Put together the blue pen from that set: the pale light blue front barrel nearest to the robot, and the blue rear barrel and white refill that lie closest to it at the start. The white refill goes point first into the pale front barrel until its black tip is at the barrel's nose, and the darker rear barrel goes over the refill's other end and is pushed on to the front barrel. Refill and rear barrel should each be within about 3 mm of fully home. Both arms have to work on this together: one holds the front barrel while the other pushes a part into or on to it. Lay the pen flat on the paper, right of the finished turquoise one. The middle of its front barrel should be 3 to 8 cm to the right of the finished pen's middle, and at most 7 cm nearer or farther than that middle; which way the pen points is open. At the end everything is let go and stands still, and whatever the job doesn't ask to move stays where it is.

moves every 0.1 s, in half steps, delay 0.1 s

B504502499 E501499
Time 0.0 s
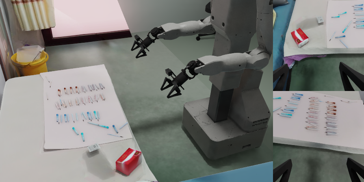C534 R493739727426564480463485592089e636705772 L537734593426560469469509594089e679706650 E500555

L497494503 B509504500
R504502499 L497494503 B513506500
R504502499 L499496502 B517508500
L499496502 B518508500
L497496501 B518509500
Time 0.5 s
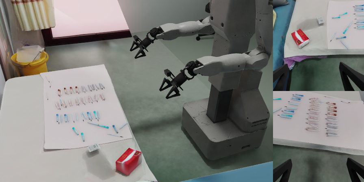C534 R490739725426564480463485592089e633705770 L535734591426560469469509594089e677706648 E500555

B518508500
B518508500
B518508500
B518509500
B518509500
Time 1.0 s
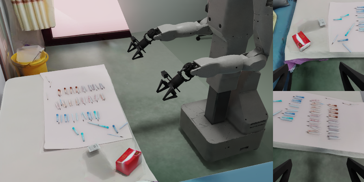C534 R486739721426564480463485592089e629705765 L531734587426560469469509594089e672706644 E500555

B518509500
B517508500
B517508500
B517508500
B518508500
